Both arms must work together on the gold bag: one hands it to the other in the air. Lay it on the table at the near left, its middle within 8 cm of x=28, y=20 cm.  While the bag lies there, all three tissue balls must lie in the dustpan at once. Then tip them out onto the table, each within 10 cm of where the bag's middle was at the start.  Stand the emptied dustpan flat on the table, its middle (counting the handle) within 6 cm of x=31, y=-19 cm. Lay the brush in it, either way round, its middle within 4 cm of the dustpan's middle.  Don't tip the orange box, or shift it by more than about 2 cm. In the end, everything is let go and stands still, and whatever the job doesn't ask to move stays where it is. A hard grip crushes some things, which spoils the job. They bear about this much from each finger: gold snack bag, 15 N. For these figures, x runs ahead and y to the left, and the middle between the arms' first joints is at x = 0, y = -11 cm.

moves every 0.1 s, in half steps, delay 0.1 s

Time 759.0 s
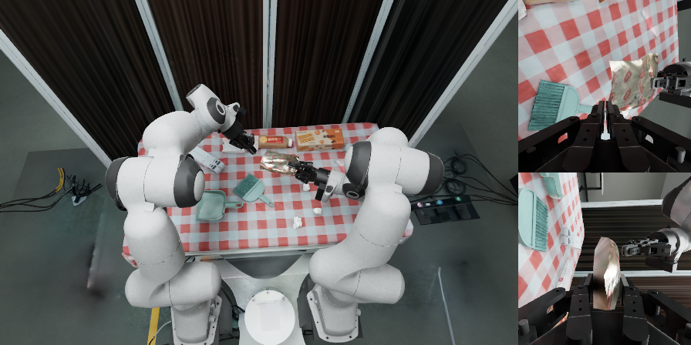C559 R524765415408501538500400503029e574654345 L489754426558578479574438473004e438649334

R500486500506504501500 L495500504
R499490498
R499494498 L504498502
L504498502
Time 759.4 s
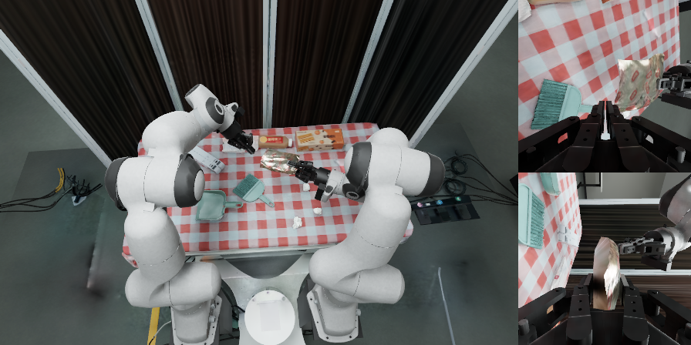C559 R524764415408500540500400500029e574653344 L488755426558579479574438474004e438649334

L504498502
hold
hold
hold
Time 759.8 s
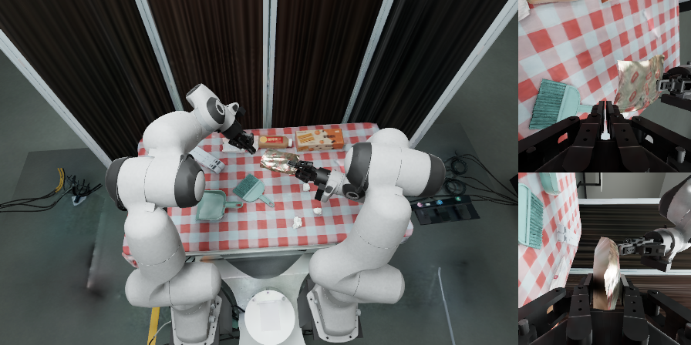C559 R524763415408500540500400500029e573653343 L489754426558579479574438474004e438649334

hold
hold
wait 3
L500504500497502492540
L503506498495500486540
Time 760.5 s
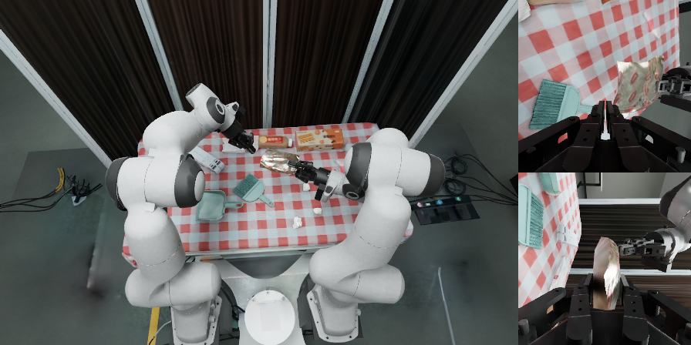C559 R524763415408500540500400500029e573653343 L489754426558579479574438474005e438649334

L509512498491500467540
L513520500487500452540
L514532499482502436530
L517540503480502425518
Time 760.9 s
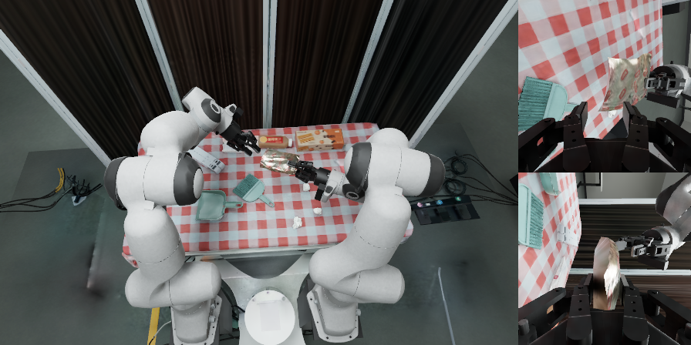C559 R524763415408500540500400500029e573653343 L491754424568569475566427480048e436651337

L522544506479500421506
L527542510479498418500
L539536509483498426500
L546530506486498433500
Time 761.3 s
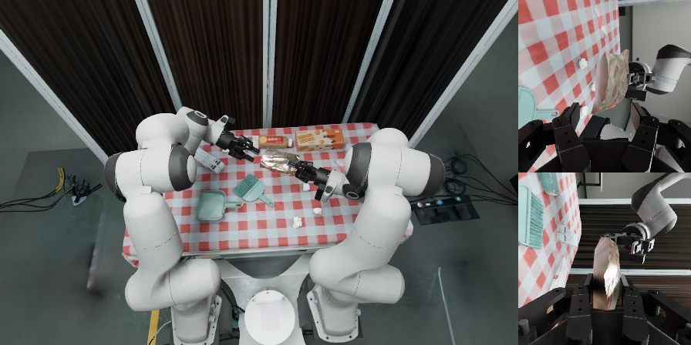C559 R524763415408500540500400500029e573653343 L492758422586541469540409491060e430659347

L558520502492498449500
L568512497497498460500
L572506494499498468500
L573502491501498474500
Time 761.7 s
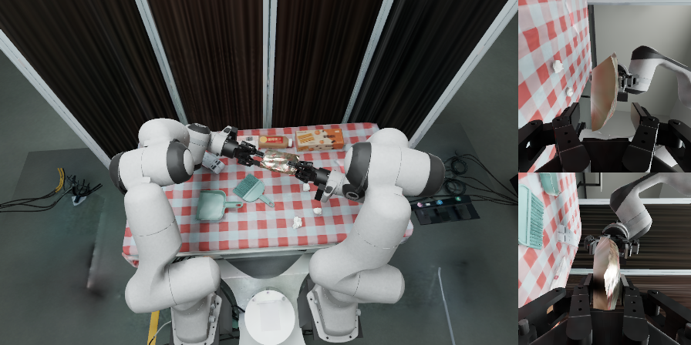C559 R524763415408500540500400500029e573653344 L501762420594512467512401500060e425671357

L564504490502498479500
L557508490501498482500
L544510492504498485500
L536510495504496489500
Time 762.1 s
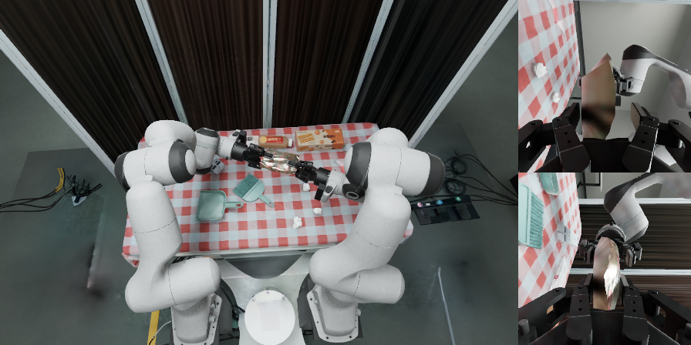C559 R524763415408500540500400500029e573653344 L510762418594503466504400503060e426674359

L526508498506496491500
L518508501505496494500
L512508503506494495500
L511508504506494495500
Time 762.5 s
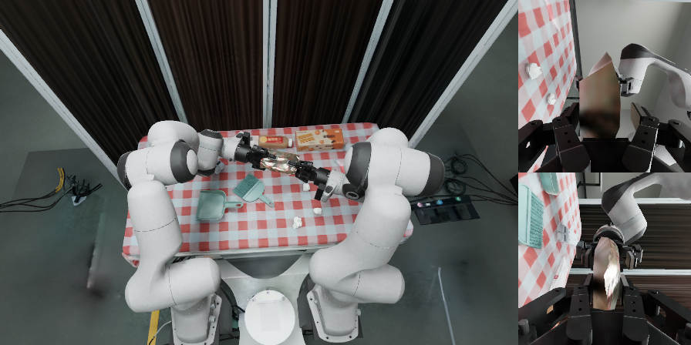C559 R524763415408500540500400500029e573653344 L513762417594501466502400503060e427675360

L511508504506494495500
L510510503506494495500
L510510503505496496500
L508510501505496496500
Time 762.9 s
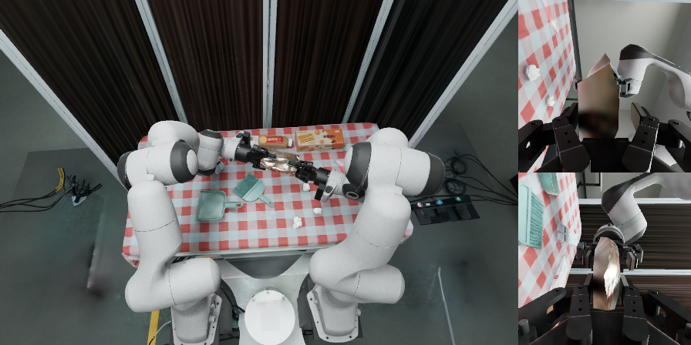C559 R524763415408500540500400500029e573653344 L513762417594500467501400502060e427675360

L506510501
L501506502
hold
L496498501
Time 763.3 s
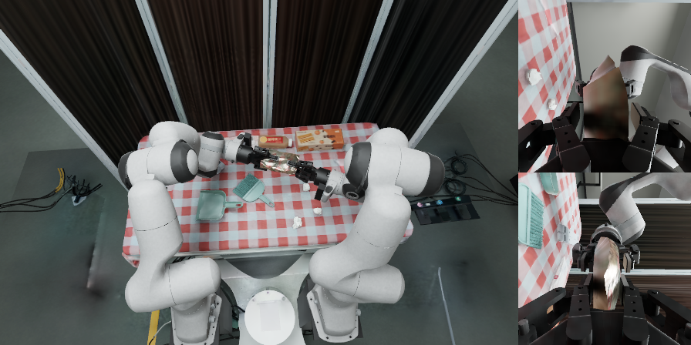C559 R524763415408500540500400500029e573653344 L514764417595500468500400500060e427676361

L496496501
hold
hold
hold
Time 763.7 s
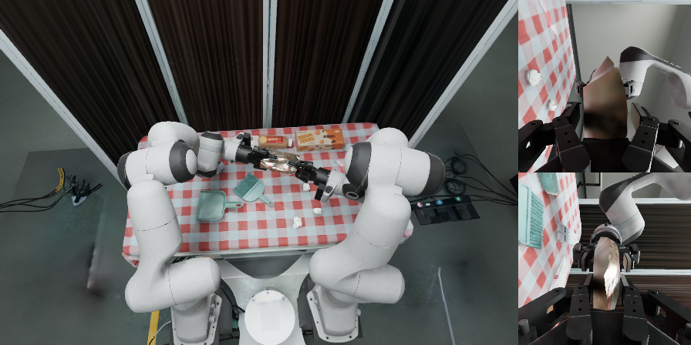C559 R524763415408500540500400500029e573653344 L514763418595499468499400500060e427676361

hold
L500500497500500503467
L500498497500500503467
L500498500500500503469
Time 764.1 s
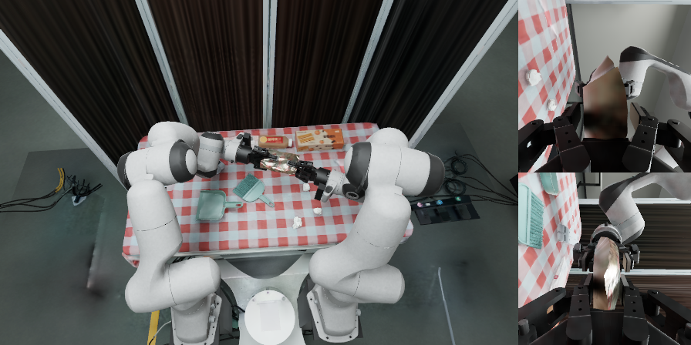C559 R524763415408500540500400500029e573653344 L514763417595499468499400500058e427676361

L500498500498500501484
hold
hold
hold
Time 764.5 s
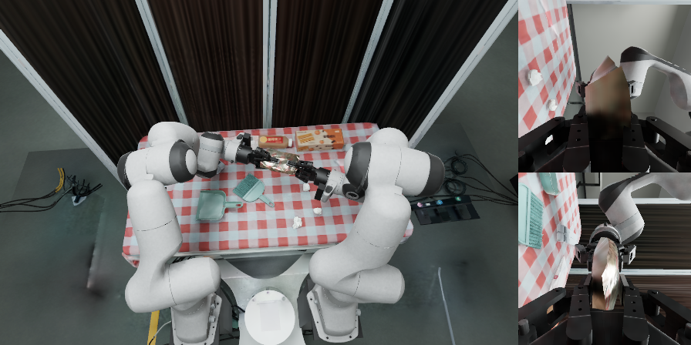C559 R524763415408500540500400500029e573653344 L514764417595500469500400500027e427676361

hold
hold
hold
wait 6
R500500500500500500531
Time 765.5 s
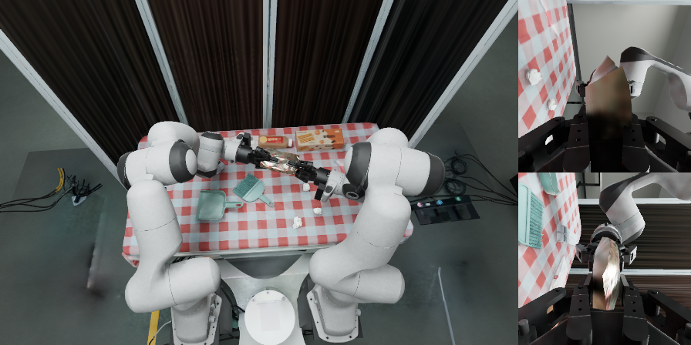C559 R524763415408500540500400500029e573653344 L514763417595500468500400501027e427676361

R500500500500500500531 L500498500
R500500500500500500530
R500500500500500500517
L491500502
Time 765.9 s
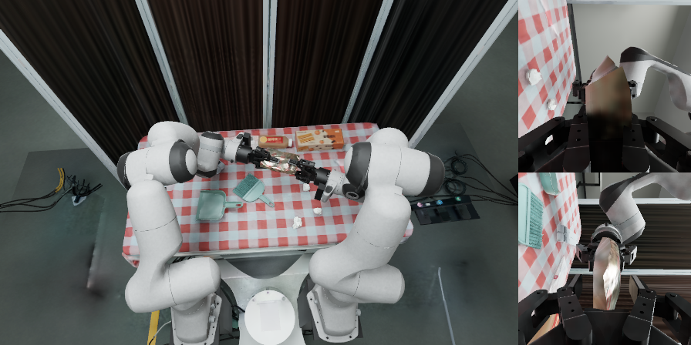C559 R524763415408500540500400500058e573653344 L514763417595500468500400501027e427675360

L481502504
L455502513
L431500521
L406498525
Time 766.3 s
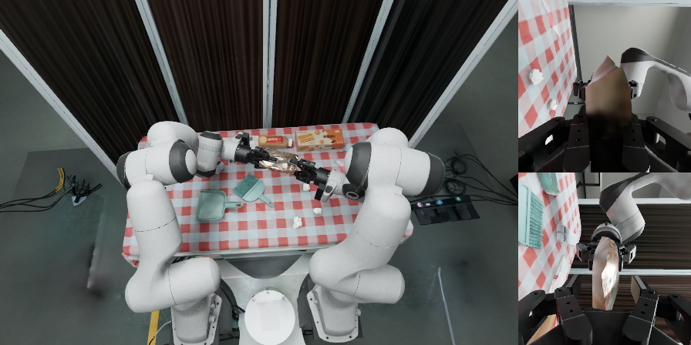C559 R524763415408500540500400500060e573653344 L512764418595500469501400501027e426675360

L391498524503504500500
R504502495505492494500 L379506498504506505500
R507504490512486489500 L373514472504508509500
R517506480527468475500 L366520433505506514500
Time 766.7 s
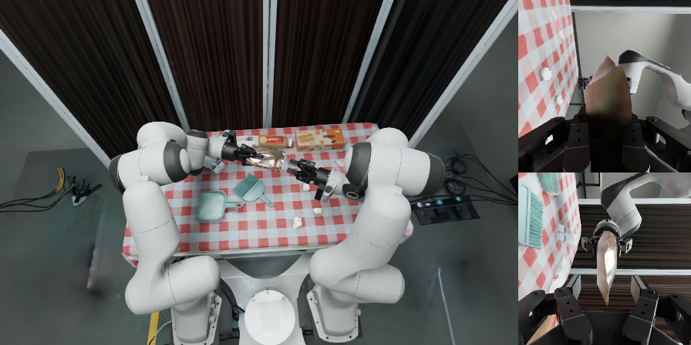C559 R524763415408500539500400499060e574653344 L497763421596501472501400501027e421675359

R524510472540452463500 L362522401507506517500
R535512467555436450500 L357524374509506518500
R542514466564428442500 L357522360511504519500
R543512464569422439500 L357520357511504519500
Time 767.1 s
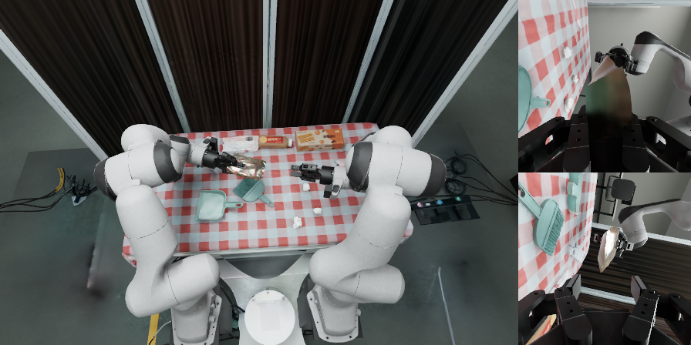C559 R527765409402510518486403479060e574653343 L477767411595509472510400501027e416669353

R541510462572418437500 L360518357513504520500
R540510460572416437500 L361520359513504520500
R542510459574416438500 L362522363513506520500
R544514455574412445500 L363526365514506522500
